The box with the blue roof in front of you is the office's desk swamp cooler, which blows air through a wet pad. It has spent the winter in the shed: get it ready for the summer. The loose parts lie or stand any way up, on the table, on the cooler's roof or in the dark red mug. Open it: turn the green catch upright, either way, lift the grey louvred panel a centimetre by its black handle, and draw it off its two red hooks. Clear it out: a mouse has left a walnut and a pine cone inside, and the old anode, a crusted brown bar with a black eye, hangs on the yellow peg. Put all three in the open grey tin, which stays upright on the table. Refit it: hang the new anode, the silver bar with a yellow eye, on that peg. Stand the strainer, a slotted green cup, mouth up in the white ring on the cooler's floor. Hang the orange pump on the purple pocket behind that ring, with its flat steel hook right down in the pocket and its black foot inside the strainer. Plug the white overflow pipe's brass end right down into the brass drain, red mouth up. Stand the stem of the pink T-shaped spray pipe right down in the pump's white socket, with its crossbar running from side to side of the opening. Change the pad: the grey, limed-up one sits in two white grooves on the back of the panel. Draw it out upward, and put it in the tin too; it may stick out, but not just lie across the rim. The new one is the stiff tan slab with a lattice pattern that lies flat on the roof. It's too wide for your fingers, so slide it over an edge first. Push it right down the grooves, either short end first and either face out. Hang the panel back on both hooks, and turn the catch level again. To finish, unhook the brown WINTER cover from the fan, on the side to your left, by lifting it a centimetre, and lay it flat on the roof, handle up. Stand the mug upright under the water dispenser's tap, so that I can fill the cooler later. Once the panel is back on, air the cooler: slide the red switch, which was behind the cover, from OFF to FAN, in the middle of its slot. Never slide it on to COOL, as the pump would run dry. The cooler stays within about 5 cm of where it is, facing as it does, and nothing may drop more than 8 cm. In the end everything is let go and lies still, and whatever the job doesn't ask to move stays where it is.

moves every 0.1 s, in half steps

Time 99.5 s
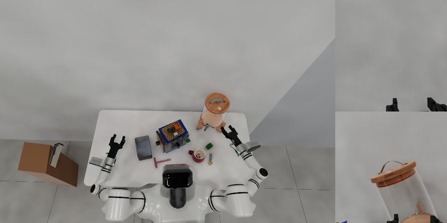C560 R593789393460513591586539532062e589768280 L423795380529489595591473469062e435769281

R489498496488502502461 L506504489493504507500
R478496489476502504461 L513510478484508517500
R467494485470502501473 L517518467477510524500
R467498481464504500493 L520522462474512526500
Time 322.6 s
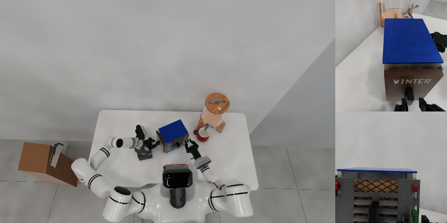C560 R533819382457511590590500543028e590767286 L479813375559576527543499410028e404733308

hold
hold
R500500500500500500480
R500500500500500500480
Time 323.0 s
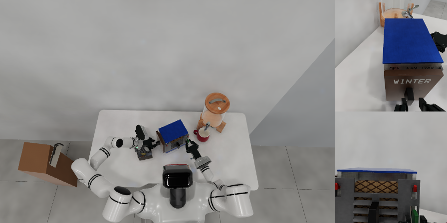C560 R533819382457511590590500543014e590767286 L479813375559576527543499410028e404733308

R500500500500500500488
hold
hold
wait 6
R500500500488504524500
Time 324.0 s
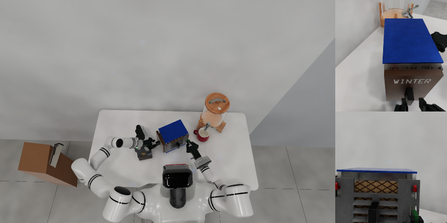C560 R533819382457511590590504542007e590767286 L479813375559576527543499410028e404733308

R500500500477506548500
R500500500467508570500
R500500500461510583500
R502500502459510587500
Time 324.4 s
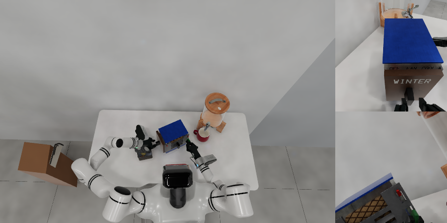C560 R533819382457511590574561528008e590767287 L479813375559576527543499410028e404733308

R502500502459510587500
R502500502459510586500
R502500502459510584500
R504502501466508568500
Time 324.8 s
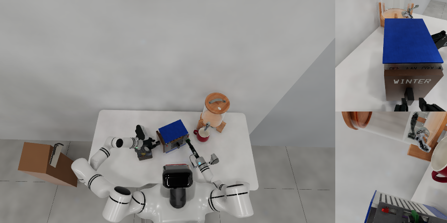C560 R533819382457510590522597500009e591766288 L479813375559576527543499410028e404733308

R504502501474508555500
R504502501486504529500
R504502501497502505500
R504502501
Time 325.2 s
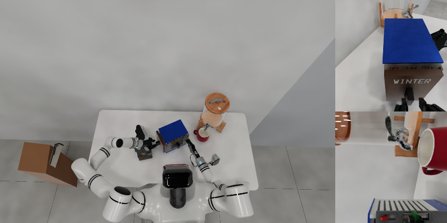C560 R533819382457510590505600491009e591766289 L479813375559576527543499410028e404733308

R504502501
R504502501
R504502501
R502502502
R502502500
hold
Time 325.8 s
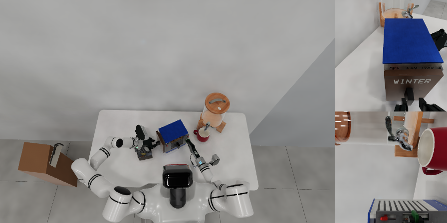C560 R533819382457510590505599491009e591766289 L479813375559576527543499410028e404734308

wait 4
L507512503
L513522506502502500500
L515522506
L513518506
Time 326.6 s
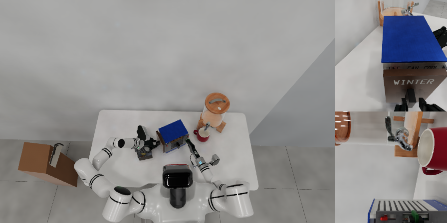C560 R533819382457510590505599491009e591766289 L481817376559576527542499409028e406736309

L511514506
L511512504
L509510505
L509512505
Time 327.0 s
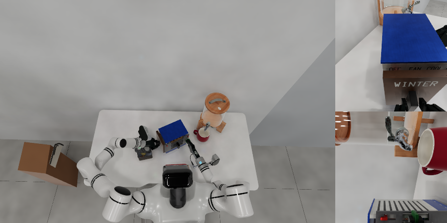C560 R533819382457510590505599491009e591766289 L482819377559576527542499409028e408738310

L509512505
L507508503
hold
hold
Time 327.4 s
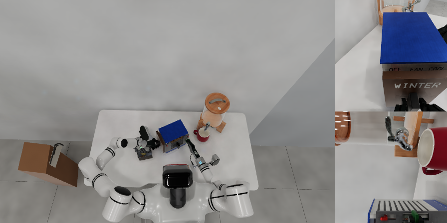C560 R533819382457510590505599491009e591766289 L483820377559576527542499409028e409739311

hold
hold
L500500500500500500472
L500500500500500498472
L500500500500500498484
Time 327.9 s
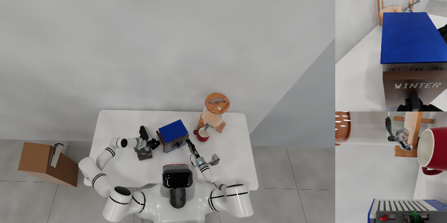C560 R533819382457510590505599491009e591766289 L483820377560576527542499409014e409739311

L500500500500500500487
L500500500500500500487
L500500500500500500487
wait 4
L495488497
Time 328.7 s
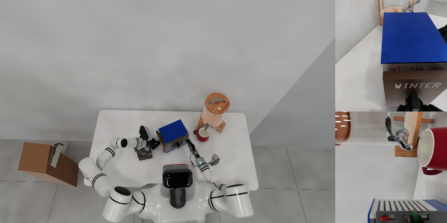C560 R533819382457510590505599491009e591766289 L483820377560576527542499409014e409738311

L493476495
L483470493
L474468492
L479432497
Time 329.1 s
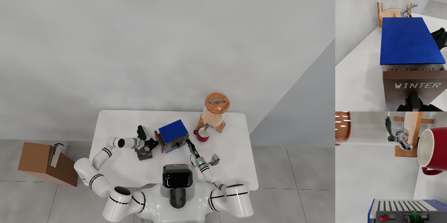C560 R533819382457510590505599491009e591766289 L481814375560576526542498409014e405734309

L488404500
L492400503
L492410503
L494450501
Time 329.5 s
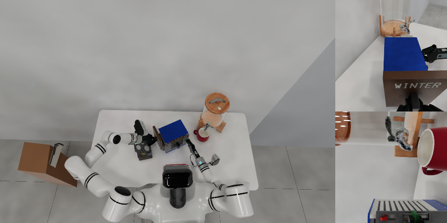C560 R533819382457510590505599491009e591766289 L480796375560575527542499409014e400724309

L496482503
hold
hold
hold
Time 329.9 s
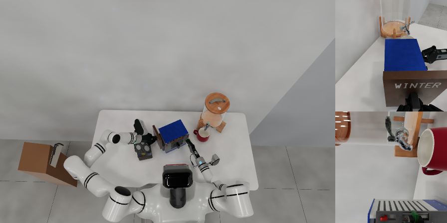C560 R533819382457510590505599491009e591766289 L479795375560576527542499409014e400722309

R502502500500500500518 L497494492493492497490
R502502500500500500518 L498488486487482494490
R505496479500498500512 L497486480481476493490
R508486458 L495484481479474493490
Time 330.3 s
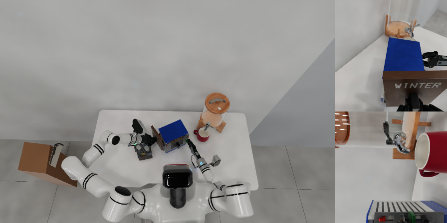C560 R536819379458511590505599490025e592766287 L479793372559576526554486417014e399720308

R521488442 L495484483479474493490
R526488435 L497484484481476493490
R516490451e515494453 L498490490489484496490
R513492457e509496454 L498490490487482494490
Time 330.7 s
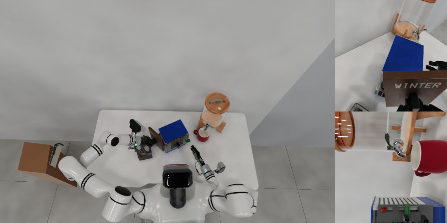C560 R541818369458511590505599490025e598764278 L479790368559577526566473429014e397716307

R515490455 L500488488480474491490
R511492468 L500486488478472491490
R498492488 L502486489478472491490
R492490499 L503486493478472491490
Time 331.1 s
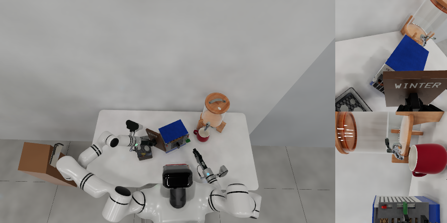C560 R543818364458512590505599489025e599763274 L479788366559577525576458451014e397712306

R492492499 L505486493478474491490
R492492499e492504489 L505486495478474491490
R492494499e492504487 L507488495478472491490
R496498501 L507490495478472491490
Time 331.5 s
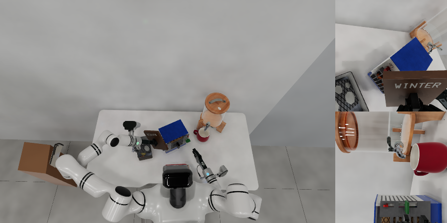C560 R543817364458511590505599490025e599763272 L480786364559577524581446476014e397709307

L508488497480474491490e500498502
L508488501480472491490e503500504
L510490500478472491490
L511492502478474491490
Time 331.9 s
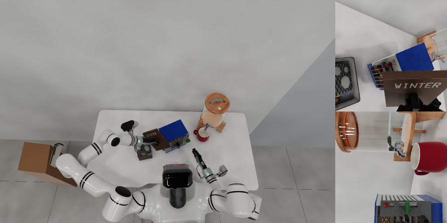C560 R542817364457511590505599491025e599763272 L482783364559577524579439502014e397708308

L511492504478474489490
L511492506478472489490
L513494506478472489490
L513492508480472491490
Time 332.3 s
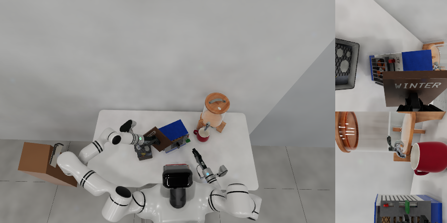C560 R542817364457511590505599491025e598763272 L484782365560577524571436529014e399707310

L514492510480472489490
L516492512480474489490
L516494514478472489490
L520494513480474489490
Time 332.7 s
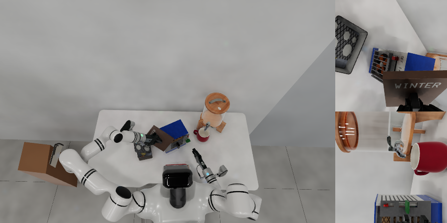C560 R542817364457511590505599490025e598763272 L487781367560576524557438553014e400706312

L518494513480474489490
L519496515478472489490
L521496517480472487490
L523496519480472487490
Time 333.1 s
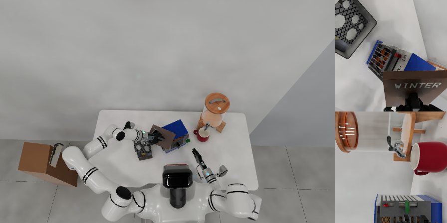C560 R542817364457511590505599490025e598763272 L491781370561575525539444573014e402706315

L521498517480472487490
Re494502491 L524496521480474487490
Re494502491 L522498521480472487490
L524498521480472487490
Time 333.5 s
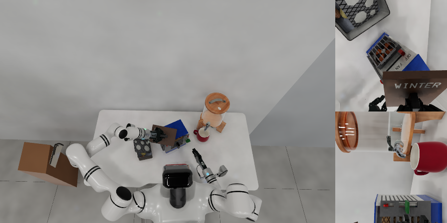C560 R542817364458511590505599490025e598763271 L495780373563573526517454587014e405707318

L524500521480474487490
L526498524479474485490e515518516
L526500524479472485490e515518516
L526502526479472485490
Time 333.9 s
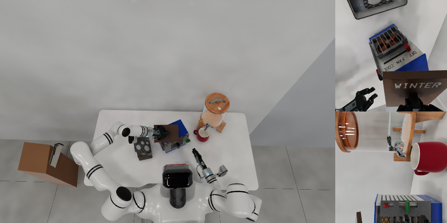C560 R542817364457511590505599491025e598763271 L500780378565571528493469595014e408709321

L526502526481474485490
L529502528481474485490
L529504528481474485490
L531502529481474483490
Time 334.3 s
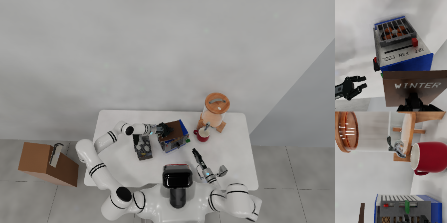C560 R542817364457511590505599491025e598763271 L505781384566568531472485595014e411711324

L531502528481474481490
L524516523486480486490
L517526516491486491490
L514528510491490493490
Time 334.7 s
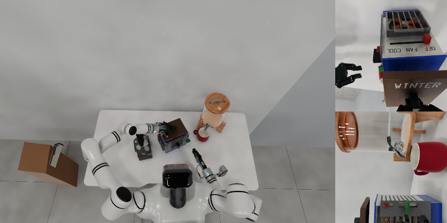C560 R542817364457511590505599490025e598763271 L509785388568565533458497591014e415715326

L509518509495494495490
L505516503
L502514502
L500516502
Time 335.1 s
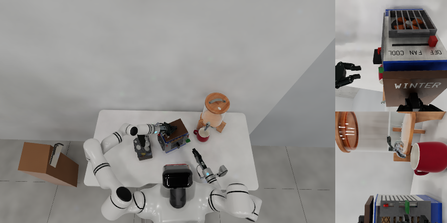C560 R542817364457511590505599490025e598763271 L510788389569565533457499590014e416718327

L498516502
L498516500
L500514502
L500508502
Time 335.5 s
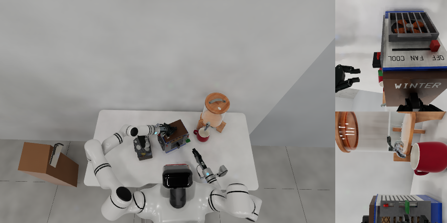C560 R542817364457511590505599490025e598763271 L510790389569565533457499590014e416720327

hold
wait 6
L498502500500500500515
L498502500500500500515
L500502500500500500512
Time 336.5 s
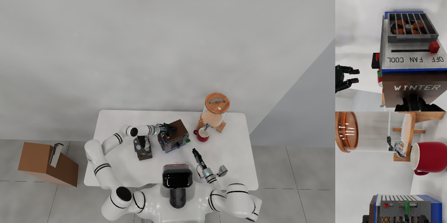C560 R542817364457511590505599490025e598763271 L509791389569564534456499590026e416721326

hold
hold
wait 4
L476478490
L454458479
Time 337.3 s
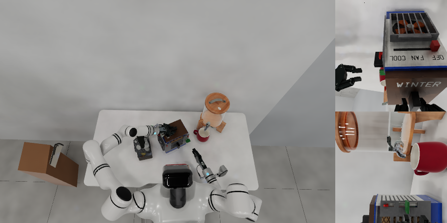C560 R542817364457511590505599490025e598763271 L508788387569564533457499590027e414721324

L429472485503498493500
L421494490508498485500
L417514485503494481500
L425528486503494479500
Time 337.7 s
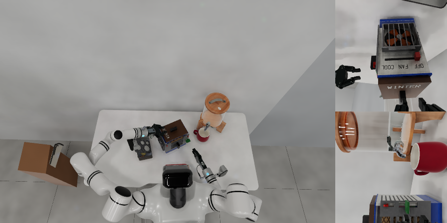C560 R542817364457511590505599490025e598763271 L493785385575554538458496590027e404728312

L431538489505496479500
L435546486503496479500
L451554486501496482500
L464560490499498484500
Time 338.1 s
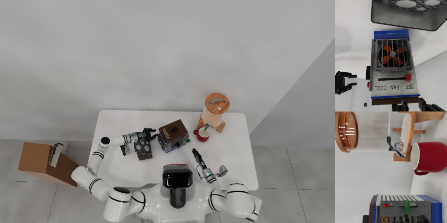C560 R542817364457511590505599490025e598763271 L481795384580543541456497590027e405742302

L474554492500500486500
L487532494500498490500
L511520502
L522518509
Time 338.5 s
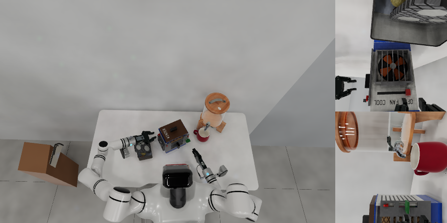C560 R542817364457511590505599490025e598763271 L479802384582539542455499589027e411748302

L522518509
L517516507
L511510504
L511508504
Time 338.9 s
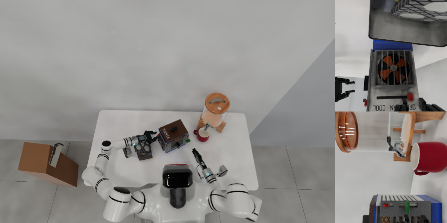C560 R542817364457511590505599490025e598763271 L483804385582539542455499589027e414749305

L509510505
L511510504
L511508504
L511510504
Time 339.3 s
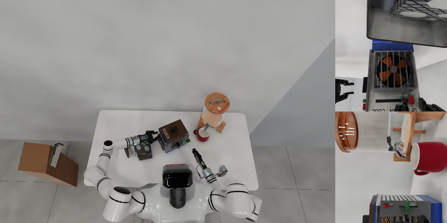C560 R542817364457511590505599490025e598763271 L485806386582539542455499589027e416750306

L509508503
L504504501
hold
hold
hold
